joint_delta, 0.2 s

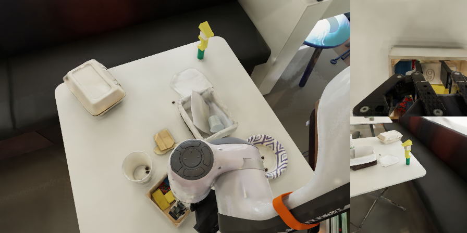R joints 7 23 15 -126 0 147 46, 505 219 61, -6 8 -99, 44 90 5, 30. Camera 518 292 755, 14 -43 -89, -96 -28 -1

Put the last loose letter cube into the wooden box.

R511487488497476500530470
